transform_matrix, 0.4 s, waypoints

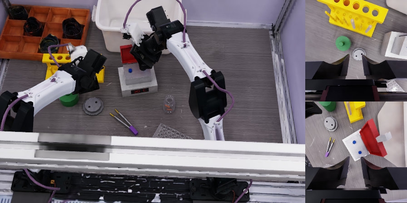R 418 -23 164, 14 59 -79, 96 -28 -4, 39. L 332 189 120, 58 26 -77, 36 -93 -4, 43. Camera -391 -88 1284, 50 2 -87, 5 -100 0
right matrix: 0.248 0.959 0.139 0.418 0.756 -0.281 0.591 -0.023 0.606 -0.041 -0.794 0.164; gripper: 0.039
left matrix: 0.729 0.361 0.581 0.332 0.255 -0.932 0.259 0.189 0.635 -0.041 -0.772 0.120; gripper: 0.043

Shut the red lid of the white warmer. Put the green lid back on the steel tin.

right matrix: 0.573 0.575 0.583 0.453 0.471 -0.814 0.340 -0.005 0.670 0.080 -0.738 0.228; gripper: 0.040
left matrix: 0.543 0.617 0.569 0.326 0.410 -0.786 0.462 0.252 0.733 -0.017 -0.680 0.107; gripper: 0.044
